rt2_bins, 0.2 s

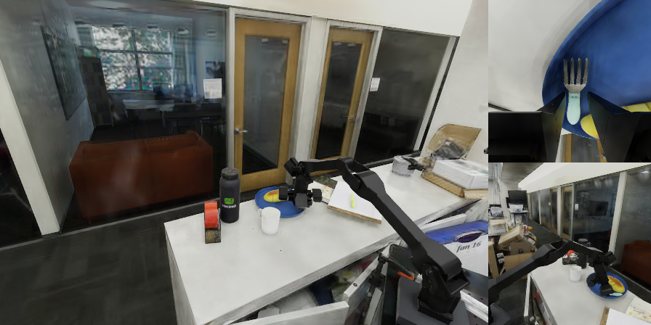R 476 -334 19, 14 -35 -93, 90 44 -3, 28. Camera 185 596 622, 50 -77 -39, -84 -55 3

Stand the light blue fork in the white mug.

0 127 128 127 128 128 128 255
